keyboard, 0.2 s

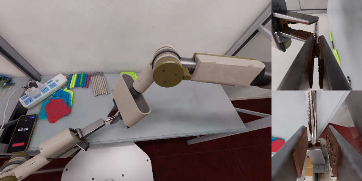R -67 426 132, -48 85 -23, 43 0 -90, 22. L -115 439 115, 81 1 58, -1 100 0, 4. Camera 551, 4 85 52, 100 -5 0

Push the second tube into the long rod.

R> a4 r23 s2 z6 L> x4
